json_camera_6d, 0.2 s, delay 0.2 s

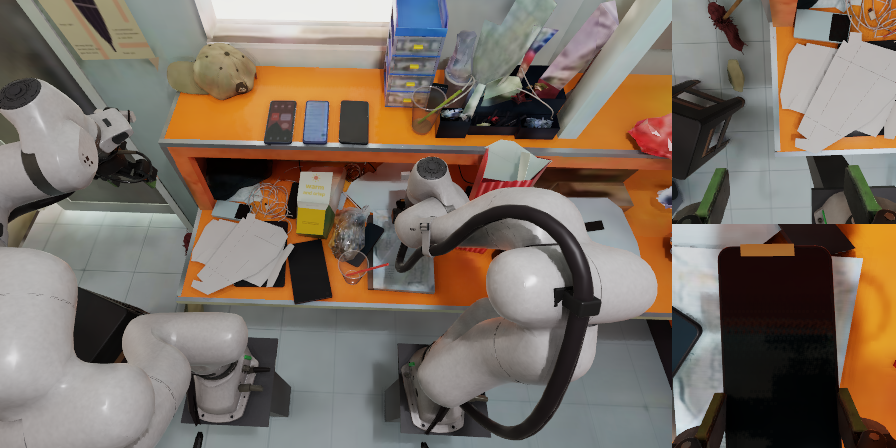R 243 -2 1174, 7 37 93, 100 -8 -4, 78. L -478 -98 896, 1 30 95, 100 4 -3, 82. Camera 1156, -1 -48 -87
{"right": {"position": [0.243, -0.002, 1.174], "rotation": [-0.062, -0.925, 0.376, 0.996, -0.082, -0.037], "gripper": 0.078}, "left": {"position": [-0.478, -0.098, 0.896], "rotation": [0.043, -0.954, 0.298, 0.999, 0.036, -0.027], "gripper": 0.082}}

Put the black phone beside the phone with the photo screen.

{"right": {"position": [0.195, -0.044, 1.038], "rotation": [-0.156, -0.912, 0.379, 0.988, -0.141, 0.067], "gripper": 0.050}, "left": {"position": [-0.478, -0.097, 0.896], "rotation": [0.043, -0.953, 0.298, 0.999, 0.037, -0.027], "gripper": 0.082}}
